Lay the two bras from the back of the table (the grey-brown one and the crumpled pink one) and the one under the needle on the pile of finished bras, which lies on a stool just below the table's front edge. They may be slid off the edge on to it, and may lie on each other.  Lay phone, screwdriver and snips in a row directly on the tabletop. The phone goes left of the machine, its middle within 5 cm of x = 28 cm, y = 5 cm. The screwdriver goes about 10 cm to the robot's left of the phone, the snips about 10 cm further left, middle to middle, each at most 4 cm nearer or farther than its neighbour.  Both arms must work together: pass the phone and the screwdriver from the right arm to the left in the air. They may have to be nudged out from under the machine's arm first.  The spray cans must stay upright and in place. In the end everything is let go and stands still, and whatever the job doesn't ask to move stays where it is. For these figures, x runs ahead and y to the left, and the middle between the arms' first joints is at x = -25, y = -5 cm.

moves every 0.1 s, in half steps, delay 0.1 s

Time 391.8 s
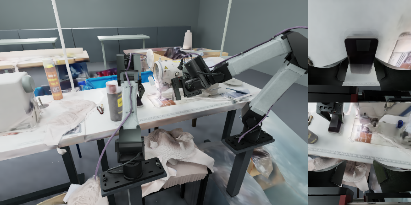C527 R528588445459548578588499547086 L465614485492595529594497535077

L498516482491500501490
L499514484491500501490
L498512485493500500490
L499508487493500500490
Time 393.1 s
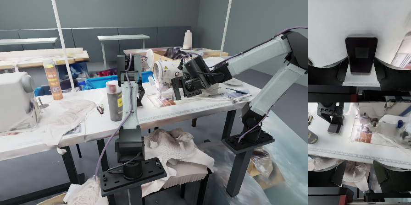C527 R528588445459548578588499547086 L465616483491596526594499535077

hold
hold
hold
hold
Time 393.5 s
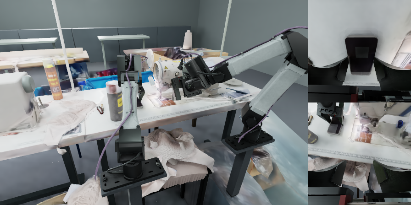C527 R528588445459548578588499547086 L465616483491596525594500535077

L500498500502500499514
L500498500502500499511
L500498500500500500510
L499498510
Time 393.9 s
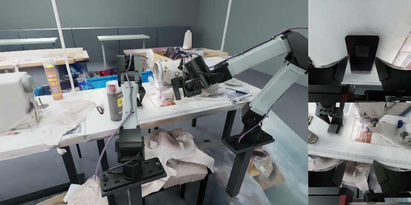C527 R528588445459548578588499547086 L465616481491597523594500535086

L499498510
L500498512
L500498512
L499498510
L499498510
L499498510
L499498510
L499498510
L500498507
L500498507
L500498507
L500498507
L500498507
L500498507
L500498507
L500498507
L499498506
hold
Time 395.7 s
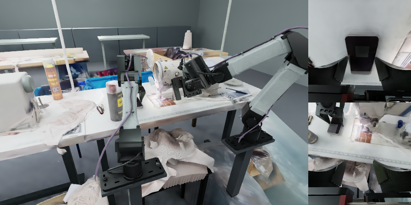C527 R528588445459548578588499547086 L465616482491597524594500535086

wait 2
L500486500503500501500
L500476500
L500454500508500502500
L500430500512500504500
L500416500515500505500
L498402501517500504500
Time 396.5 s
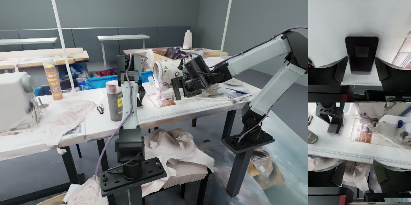C527 R528588445459548578588499547086 L465616482491597524594500535086

L500408504517500504500
L499422503513500506500
L500438500510500505500
L499444498509500504500
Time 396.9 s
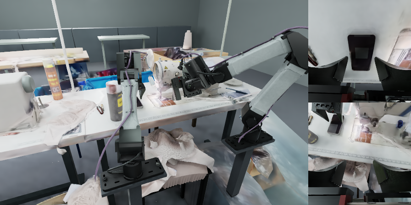C527 R528588445459548578588499547086 L465611482491596528594499535086

L502444499509500504500
L502444499509500504500
L500448500508500505500
L501462497
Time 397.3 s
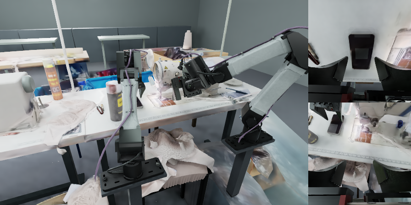C527 R528588445459548578588499547086 L465607483490595530594499535086

L500484496
L499500494
L500508493
L500508493
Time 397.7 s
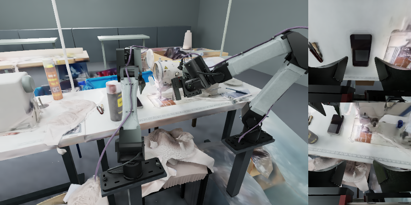C527 R528588445459548578588499547086 L465603483488594533594499535086

L500508496
L501506497
L501506497
L500506500
L500506500
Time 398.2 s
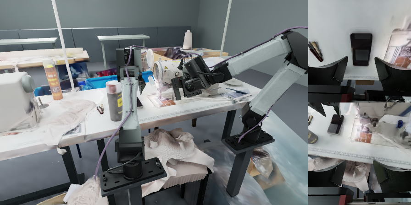C527 R528588445459548578588499547086 L465603483488594532594500535086

L500506500
L500506500
L500504500
L500506500
L500506500
L500504500
L500504500
L500504500
L492504498500500500460
L485504498502498499460
L458504493503498501460
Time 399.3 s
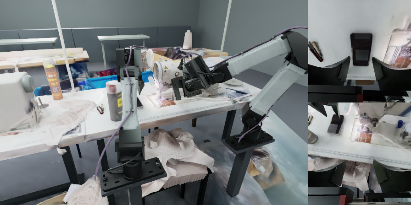C527 R528588445459548578588499547086 L465603482488594532594500535059

L434496492506496501474
L409484498513496501481
L394466505520496502494
L413456512523498502500
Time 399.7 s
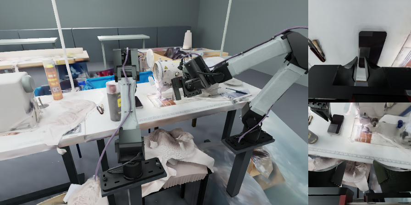C527 R528588445459548578588499547086 L457609478487596526593503537022

L420454515525502503500
L423458513523504502500
L446464512519504500500
L437468509519504500500
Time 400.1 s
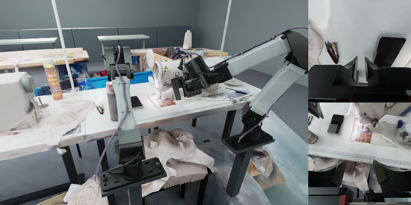C527 R528588445459548578588499547086 L443608476485595528592503540022

L427472503518504498500
L419474499516504499500
L419472499517502501500
L437472504517504501500
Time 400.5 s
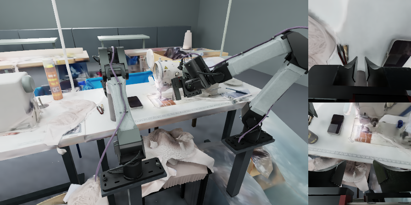C527 R528588445459548578588499547086 L432609473485594529591502541022

L451476509514506500500
L461480510513506499500
L465482512513506499500
L469484515513504499500
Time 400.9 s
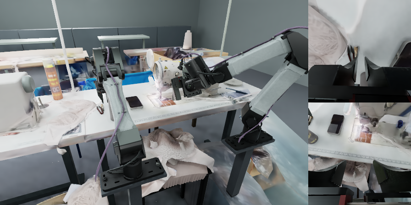C527 R528588445459548578588499547086 L425609471484594530591502541022

L467484516513504499500
L473490517512504500500
L479496520512504500500
L484504520509504499500
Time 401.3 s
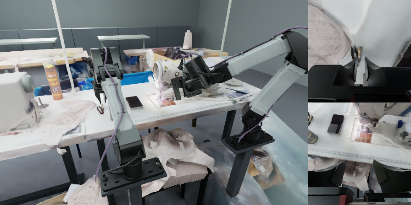C527 R528588445459548578588499547086 L422608470485594530591502541022

L485508521508502497500
L485508521508502497500
L486508518508502497500
L488508515507502496500
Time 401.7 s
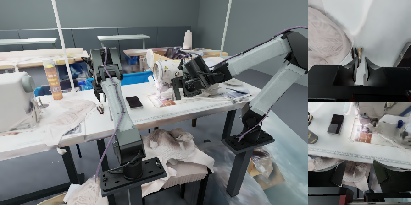C527 R528588445459548578588499547086 L422608470484594531591502540022

L488508515507502496500
L488508515507502496500
L490508514508502497500
L490506511506502499500
L495504510
